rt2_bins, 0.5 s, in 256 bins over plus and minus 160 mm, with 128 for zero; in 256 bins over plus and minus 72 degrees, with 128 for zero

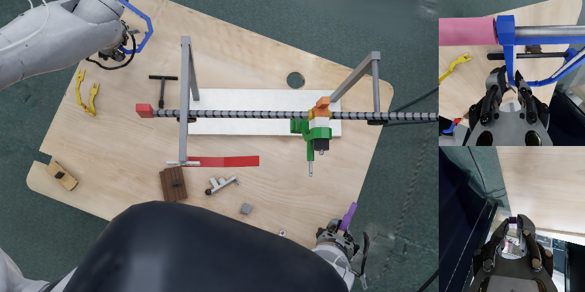R 262 -270 65, 45 -26 -86, 7 96 -25, 16. L 484 392 79, 15 11 -98, 98 -18 13, 15. Camera 193 9 1092, 15 6 -99, 37 -93 0

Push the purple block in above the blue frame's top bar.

0 157 102 167 69 146 170 255 48 66 135 112 140 76 255
